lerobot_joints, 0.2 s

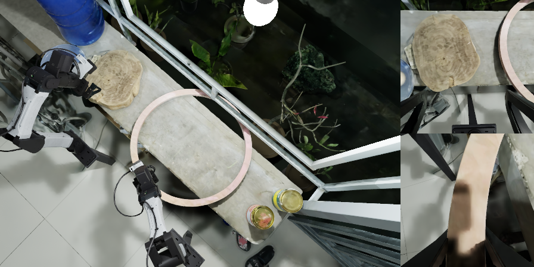R joints 67 96 54 -17 -12 -5, 123 14 56, 1 54 -84, 97 -22 -13, 33. L joints 12 77 97 -84 7 10, 273 399 300, 45 -2 -89, 0 -100 3, 98. Camera 241 -253 1352, 17 15 -97, 67 -74 0
{"right_j1.pos": 66.8, "right_j2.pos": 96.2, "right_j3.pos": 54.1, "right_j4.pos": -17.0, "right_j5.pos": -11.9, "right_j6.pos": -5.1, "right_grip.pos": 33, "left_j1.pos": 12.0, "left_j2.pos": 76.8, "left_j3.pos": 97.0, "left_j4.pos": -84.2, "left_j5.pos": 6.7, "left_j6.pos": 10.2, "left_grip.pos": 100}

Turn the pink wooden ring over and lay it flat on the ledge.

{"right_j1.pos": 72.6, "right_j2.pos": 87.7, "right_j3.pos": 62.9, "right_j4.pos": -28.3, "right_j5.pos": -11.6, "right_j6.pos": 7.8, "right_grip.pos": 0, "left_j1.pos": 9.0, "left_j2.pos": 70.6, "left_j3.pos": 98.9, "left_j4.pos": -81.1, "left_j5.pos": 7.4, "left_j6.pos": 3.7, "left_grip.pos": 100}
